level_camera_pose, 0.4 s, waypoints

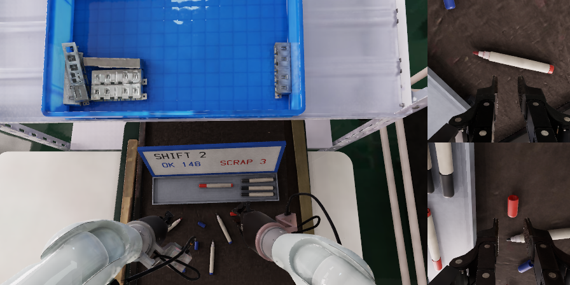R 28 796 -35, -28 95 17, 9 21 -97, 23. L -170 776 -66, 4 100 2, -61 4 -79, 18. Camera 871, -4 97 22, 100 5 0
R507699241472595517509521403023 L457694234504600502439504421018

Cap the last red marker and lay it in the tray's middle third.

R507699241472595517510521403024 L457695234502600498479498402018
